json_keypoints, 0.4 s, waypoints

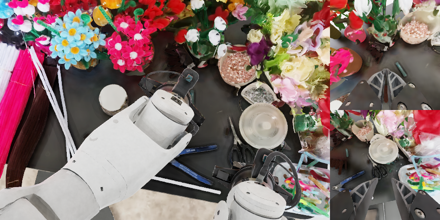R 268 -163 83, 47 -9 -88, -17 -98 0, 35. L 417 13 43, 52 -6 -86, -38 -91 -17, 0. Camera 108 -21 1059, 25 5 -97, 18 -98 0
{"right": {"points": [211.8, -153.0, 188.4, 272.6, -136.3, 82.6, 263.1, -190.2, 82.9]}, "left": {"points": [355.6, 20.7, 145.5, 413.6, 4.3, 41.3, 421.2, 22.5, 44.6]}}

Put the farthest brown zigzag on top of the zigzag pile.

{"right": {"points": [211.9, -153.0, 188.4, 272.7, -135.9, 82.7, 263.1, -190.6, 82.9]}, "left": {"points": [355.4, 22.9, 141.1, 414.8, 5.3, 37.8, 428.9, 17.1, 45.8]}}
